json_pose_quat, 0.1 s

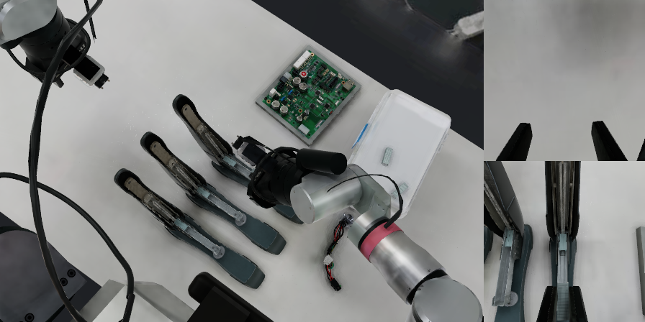R 364 103 95, 0 57 -82, 100 1 1, 11. L 298 514 210, 0 0 -100, -100 -1 0, 59. Camera 142 -11 1090, 22 16 -96, 58 -81 0
{"right": {"position": [0.364, 0.103, 0.095], "rotation": [0.209, -0.671, -0.678, -0.213], "gripper": 0.011}, "left": {"position": [0.298, 0.514, 0.210], "rotation": [0.002, 0.711, -0.703, -0.001], "gripper": 0.059}}

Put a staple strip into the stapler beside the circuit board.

{"right": {"position": [0.360, 0.108, 0.078], "rotation": [0.215, -0.670, -0.678, -0.212], "gripper": 0.000}, "left": {"position": [0.299, 0.514, 0.210], "gripper": 0.060}}
